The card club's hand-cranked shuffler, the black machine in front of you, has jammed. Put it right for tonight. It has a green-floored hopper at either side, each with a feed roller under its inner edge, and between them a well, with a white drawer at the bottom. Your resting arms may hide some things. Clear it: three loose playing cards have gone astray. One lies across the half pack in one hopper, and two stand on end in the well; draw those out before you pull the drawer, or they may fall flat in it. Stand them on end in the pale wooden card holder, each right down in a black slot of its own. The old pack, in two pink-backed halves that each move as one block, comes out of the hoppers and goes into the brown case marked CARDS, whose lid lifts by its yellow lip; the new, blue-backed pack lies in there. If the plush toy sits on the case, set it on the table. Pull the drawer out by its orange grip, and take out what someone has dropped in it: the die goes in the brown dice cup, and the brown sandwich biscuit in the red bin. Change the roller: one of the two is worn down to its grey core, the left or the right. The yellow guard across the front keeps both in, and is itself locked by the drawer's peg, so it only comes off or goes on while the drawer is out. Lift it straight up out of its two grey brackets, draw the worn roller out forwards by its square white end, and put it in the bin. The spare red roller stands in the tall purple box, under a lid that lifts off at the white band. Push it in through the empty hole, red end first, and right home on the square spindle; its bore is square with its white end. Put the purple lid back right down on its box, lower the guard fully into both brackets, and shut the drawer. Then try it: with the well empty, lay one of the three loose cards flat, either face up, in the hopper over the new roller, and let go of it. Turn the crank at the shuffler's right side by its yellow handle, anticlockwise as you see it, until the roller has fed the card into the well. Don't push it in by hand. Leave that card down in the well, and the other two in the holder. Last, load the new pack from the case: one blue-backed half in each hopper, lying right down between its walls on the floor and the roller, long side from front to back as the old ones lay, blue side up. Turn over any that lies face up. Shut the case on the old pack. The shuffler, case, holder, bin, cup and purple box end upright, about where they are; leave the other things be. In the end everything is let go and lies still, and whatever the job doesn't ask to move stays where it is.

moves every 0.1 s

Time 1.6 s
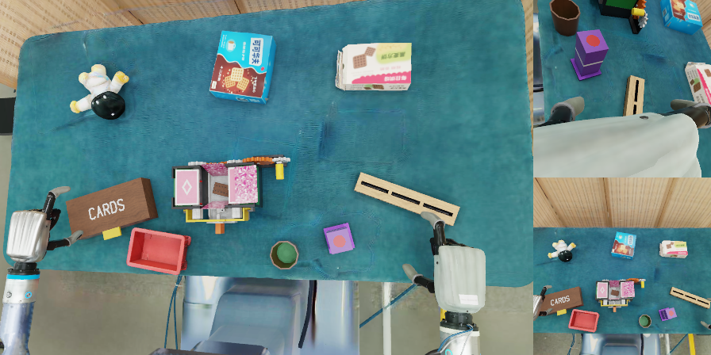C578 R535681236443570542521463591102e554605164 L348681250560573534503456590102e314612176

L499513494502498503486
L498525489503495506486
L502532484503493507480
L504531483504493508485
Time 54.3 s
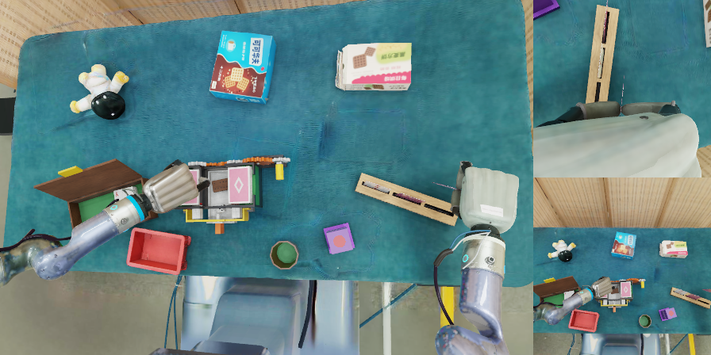C578 R556687261476596517523489597000e549589187 L408698267482598490592521533074e345595222

R509516474495502505500
R506513479496501504500
R504507488
R503508494
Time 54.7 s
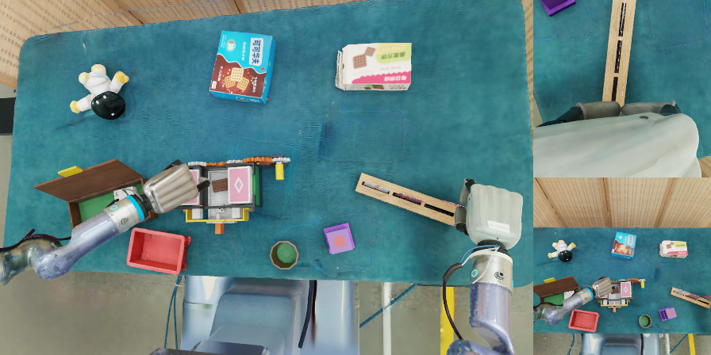C578 R558691255471595513525494597000e550590184 L408698267482598490592521533074e345595222

R502511495499500501500
R501513494
R501510495
R500509496
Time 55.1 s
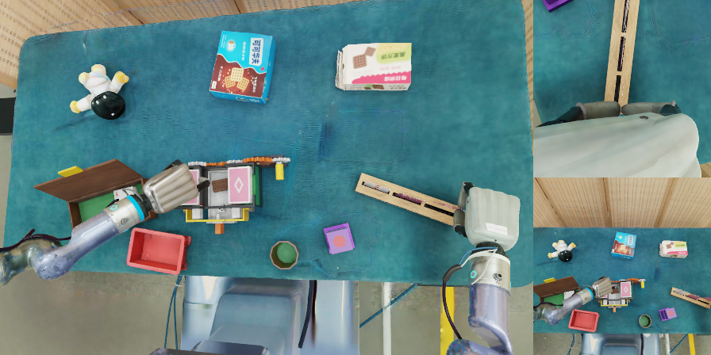C578 R558695253470595512525495597000e551593184 L408698267482598490592521533074e345595222

R501508497499500501500
R502507496
R502507496
R500507496
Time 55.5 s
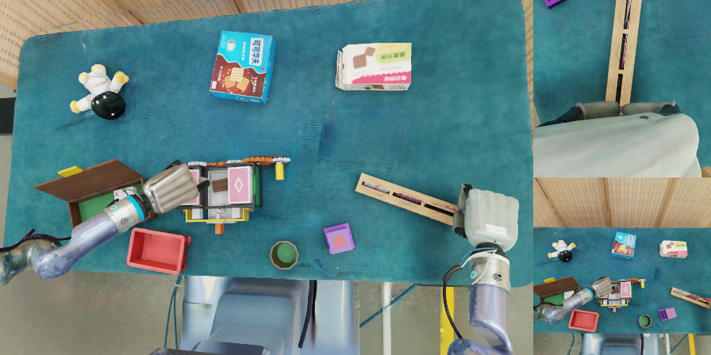C578 R558698253470595512525496597000e551595184 L408698267482598490592521533074e345595222

R500504498
R501502499
R501501499
R500501498
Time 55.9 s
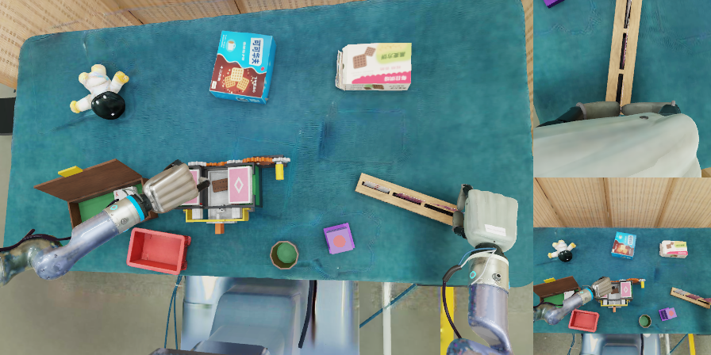C578 R559698252470595512525496597000e551595184 L408698267482598490592521533074e345595222

hold
hold
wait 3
R501501500495501501500
R502502500491502502500
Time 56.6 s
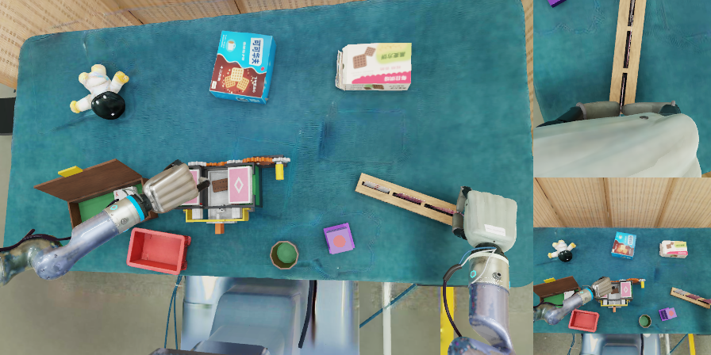C578 R559699252469595507526501597000e551594184 L408698267482598490592521533074e345595222

R502502502494501501500
R501505501
R501506500
R500506500
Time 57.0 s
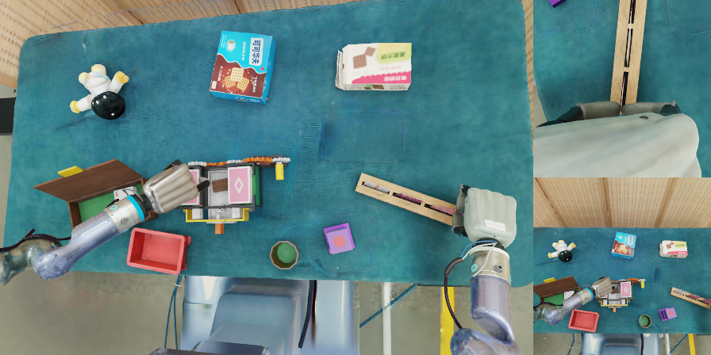C578 R559701252468595504526505596000e550594186 L408698267482598490592521533074e345595222

R500506500
R500506500
R499506501499500497500
R499506501498500495500
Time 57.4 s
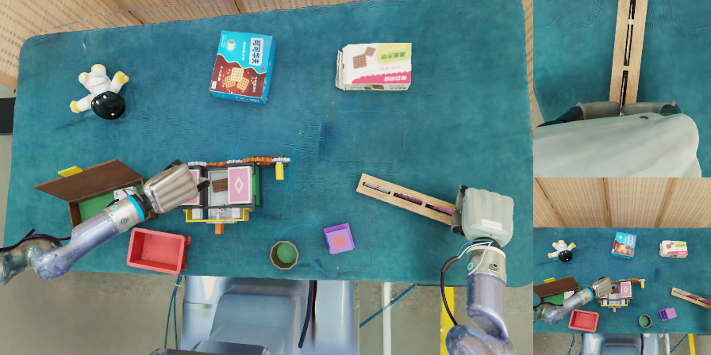C578 R559704252471596503526505596000e550596188 L408698267482598490592521533074e345595222

R496506502498501496500
R496505502499501496500
R495505502499501495500
R495506502498500494500
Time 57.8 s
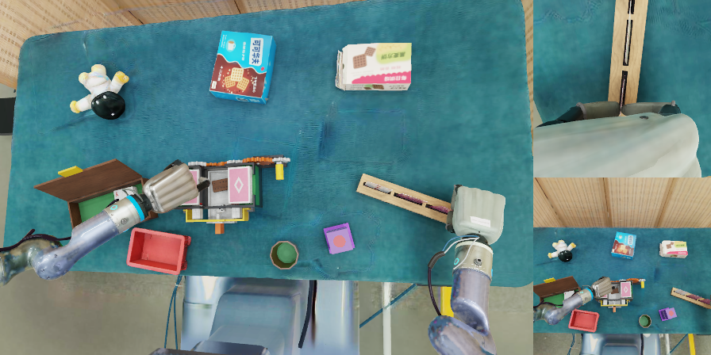C578 R558706252479598500527505596000e548598192 L408698267482598490592521533074e345595222

R495506502497500494500
R495505502498501494500
R496503502499501497500
R498501501
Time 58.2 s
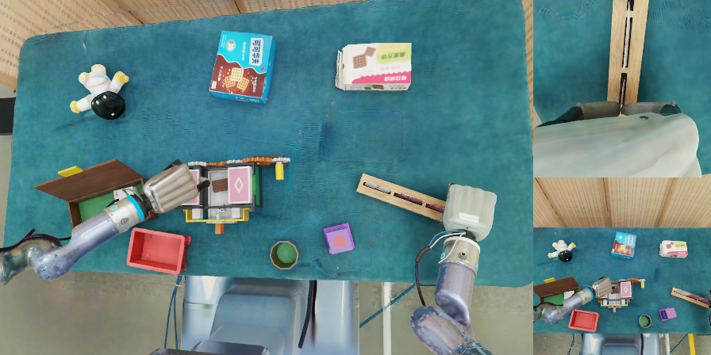C578 R557708253486599498527506596000e546599196 L408698267482598490592521533074e345595222

hold
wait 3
R500500500500500500529 L501506498
R500500500500500500529 L502512497
R500500500500500500518 L501513497
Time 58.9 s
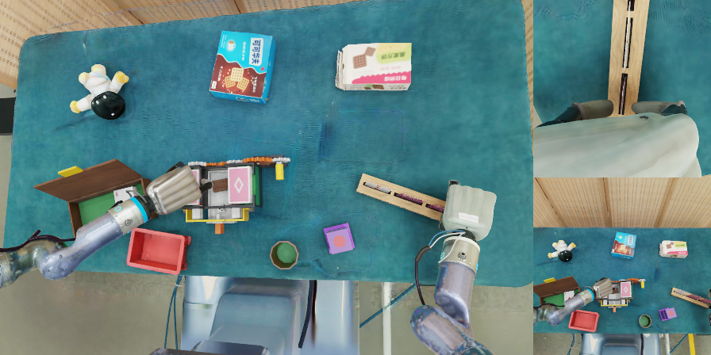C578 R556708253486599498527506596022e546599196 L408701266482598490592521533074e345597223

R500500500500500500505 L500511499
R501485500 L500506501500500500466
R502470500 L500502501500500500466
R504475502 L500500500500500500488
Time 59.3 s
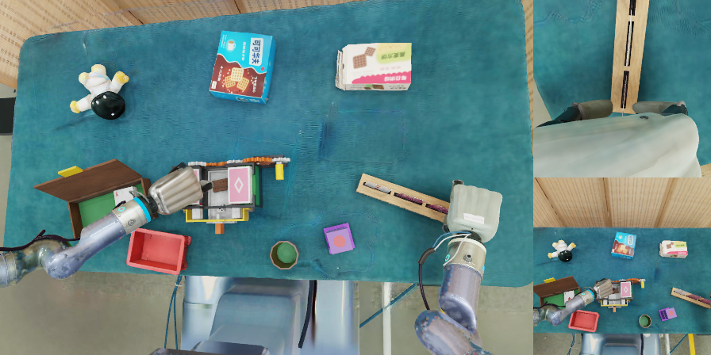C578 R557701253486599497527506596023e546593196 L408703266481598490592521533061e346600223

R497482513503498498509 L500500500500500500488
R491482522505495498509 L500500500500500500488
R491478527507495498505
R492482528507494497510
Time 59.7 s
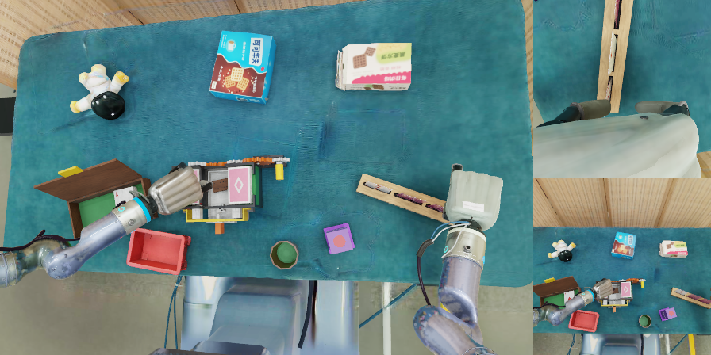C578 R554694261489599503522499598030e545590197 L408703266481598490592521533061e346600223

R490485532507493497510
R489486534507493496506
R492491522505496498500
R492492520505496498508 L500487500
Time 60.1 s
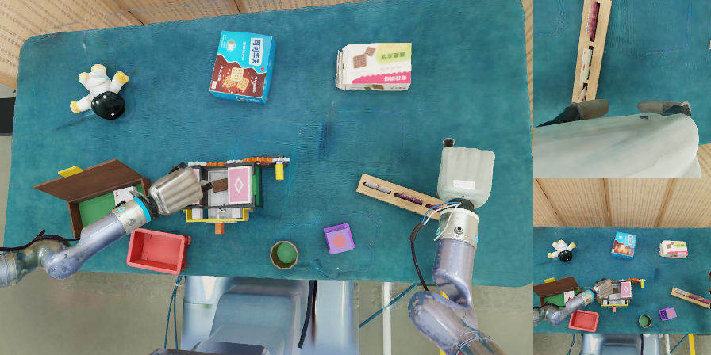C578 R551689272492599511514490599036e544591199 L408702266481598489592521533061e345599223

R492490526506495497508 L499474500
R493492519504496498505 L491475501502494493490
R497497506 L483484500503489488490
L477495498504488487490
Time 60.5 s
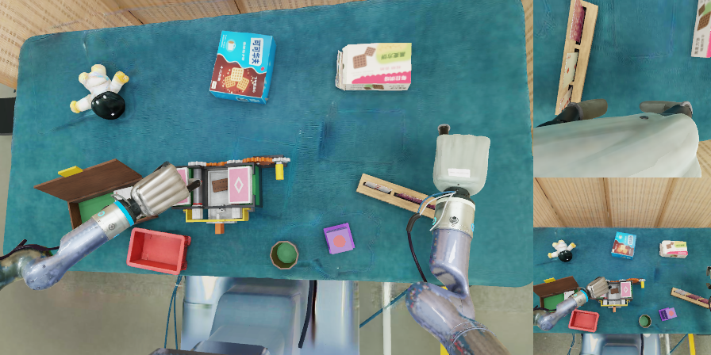C578 R549687278494599515510486599039e543592200 L404694266494599491590510543061e337598217

L479499499505488486490
L479502497504488486490
L480502497505489486490
L478502499505488486490
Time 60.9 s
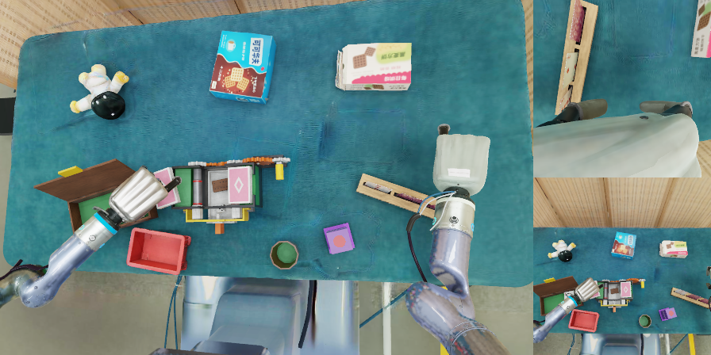C578 R549687278494599515510486599039e543592200 L395695265516599497581489558061e325610204

L477503498505488487490
L472503498505488488490
L467504495504489488490
L476503496503493493490
